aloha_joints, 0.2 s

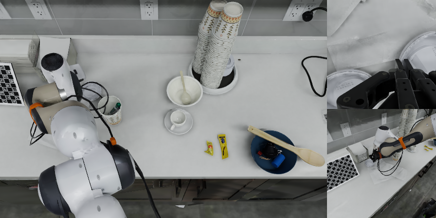R joints 17 47 8 -79 -4 141 40, 721 327 20, 18 15 -97, 23 96 19, 6. Camera 122 -73 1075, 46 -1 -89, 0 -100 1
[0.303, 0.819, 0.142, -1.384, -0.076, 2.453, 0.695, 0.07]

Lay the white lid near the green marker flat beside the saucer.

[0.283, 0.703, 0.150, -1.465, -0.058, 2.410, 0.690, 0.00]
